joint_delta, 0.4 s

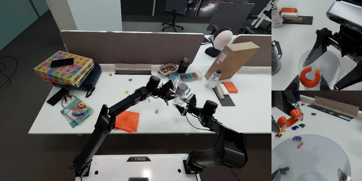R joints -23 82 33 21 -64 -25, 356 -283 143, 70 67 -22, 69 -72 -1, 65. L joints -46 135 123 -12 40 17, 368 -239 198, 2 -95 -32, -100 -2 2, 22. Camera -78 34 817, 62 -3 -79, -2 -100 3

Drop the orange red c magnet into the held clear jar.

R500500500500500500460 L479528551503482488478
